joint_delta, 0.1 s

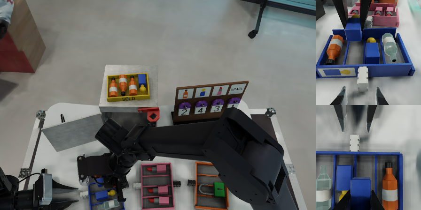R joints 54 125 81 -22 -19 -43, 228 123 57, -9 48 -87, 98 20 1, 19. L joints 23 131 34 -25 68 125, 199 216 23, 18 -93 -31, -98 -19 0, 30. Camera -28 -5 780, 57 -3 -82, -4 -100 1

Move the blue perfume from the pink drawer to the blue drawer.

R508523534496497513481 L500500500500500500501
